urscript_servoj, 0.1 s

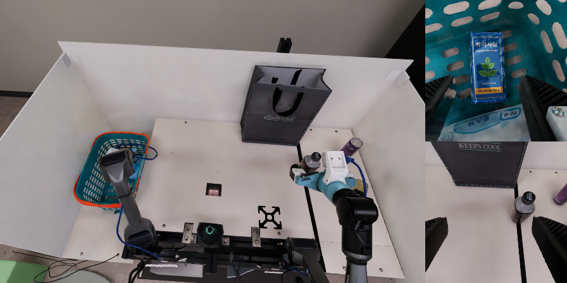R joints -1 41 -67 0 70 -1, 204 -284 469, 77 1 -64, 3 -100 2, 94. L joints 24 131 -69 54 18 -97, 395 525 30, 24 37 -90, 93 -35 11, 69. Camera -152 38 1113, 56 2 -83, 6 -100 2
servoj([-0.0090, 0.7181, -1.1734, -0.0026, 1.2300, -0.0235]) # right
rq_move(0) # right
servoj([0.4131, 2.2779, -1.2108, 0.9477, 0.3116, -1.6998]) # left
rq_move(68) # left

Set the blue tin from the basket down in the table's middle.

servoj([0.4196, 2.3096, -1.2324, 0.9784, 0.3012, -1.7324]) # left
rq_move(72) # left
